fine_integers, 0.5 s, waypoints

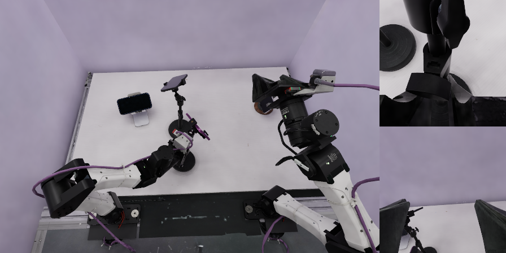R 245 -224 495, 96 14 26, 22 -93 -29, 87. L 231 16 98, 71 -60 -35, -66 -75 -5, 16. Camera -185 7 963, 52 -1 -85, -3 -100 -1
24527,-22420,49457,-17144,1410,-21878,8660,23109,1574,9820,21584,-8600,15226,1561

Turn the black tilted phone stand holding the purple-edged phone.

24520,-22422,49476,-17135,1412,-21879,8660,23524,-3807,12668,17092,-11193,13263,0
